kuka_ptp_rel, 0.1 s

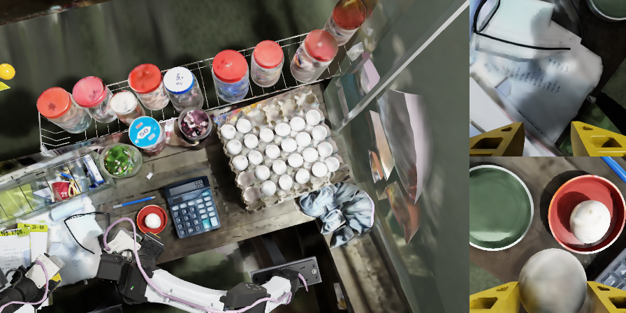R joints 64 115 96 -60 8 21, 209 64 118, 21 11 -97, 66 -75 6, 40. L joints 13 71 61 -75 14 68, 209 320 167, 15 -22 -96, -82 -57 1, 30. Camera 350 -231 1235, 4 -1 -100, -24 -97 0

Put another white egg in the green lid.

R: PTP_REL {A1 0.78, A2 2.33, A3 2.25, A4 0.19, A5 -0.09, A6 0.59}
R: GRIP(36.2)
L: GRIP(30.2)
